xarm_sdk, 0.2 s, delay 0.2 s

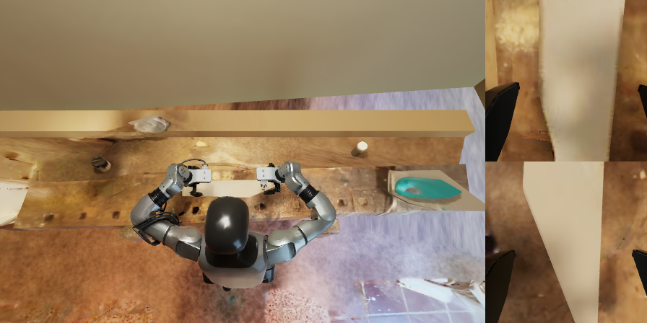R 263 -104 49, -5 50 -87, 100 6 -2, 82. L 245 152 53, 1 -38 -93, -100 -4 1, 82. Camera -40 -36 1045, 37 2 -93, 4 -100 -1
right.set_servo_cartesian([263.3, -103.8, 48.7, -178.4, -29.9, 92.6])
right.set_gripper_position(850)
left.set_servo_cartesian([245.2, 151.7, 52.7, 179.6, -22.2, -87.4])
left.set_gripper_position(850)

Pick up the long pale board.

right.set_servo_cartesian([263.2, -101.4, 37.9, -178.5, -30.0, 92.1])
left.set_servo_cartesian([243.7, 152.5, 27.9, 179.7, -22.4, -87.7])
